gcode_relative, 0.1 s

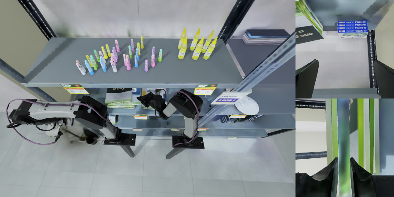R 285 119 92, 69 70 -20, 2 -29 -96, 18. L 106 510 238, 49 3 -87, -3 100 2, 87. Camera -194 42 859, 53 1 -85, 4 -100 1

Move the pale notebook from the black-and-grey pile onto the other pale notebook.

T1 G91 G1 X0.0 Y1.1 Z5.6 A-0.5 B0.0 C0.0 S0.5
